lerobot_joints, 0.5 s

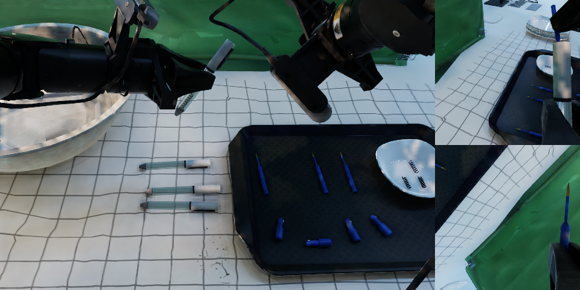R joints 35 97 -89 -30 46 -88, 435 -93 244, 72 6 -69, 46 70 54, 6. L joints -7 103 -70 -88 58 109, 411 58 219, 34 -89 -30, -92 -38 9, 13. Camera 9 48 518, 67 -3 -74, -1 -100 3
{"right_j1.pos": 34.9, "right_j2.pos": 97.4, "right_j3.pos": -88.8, "right_j4.pos": -29.9, "right_j5.pos": 46.0, "right_j6.pos": -88.0, "right_grip.pos": 6, "left_j1.pos": -7.5, "left_j2.pos": 102.9, "left_j3.pos": -70.0, "left_j4.pos": -87.8, "left_j5.pos": 57.9, "left_j6.pos": 108.5, "left_grip.pos": 13}

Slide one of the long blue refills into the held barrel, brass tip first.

{"right_j1.pos": 40.6, "right_j2.pos": 98.3, "right_j3.pos": -99.7, "right_j4.pos": -40.5, "right_j5.pos": 40.1, "right_j6.pos": -93.7, "right_grip.pos": 0, "left_j1.pos": -7.5, "left_j2.pos": 102.9, "left_j3.pos": -70.0, "left_j4.pos": -87.8, "left_j5.pos": 57.9, "left_j6.pos": 108.5, "left_grip.pos": 0}
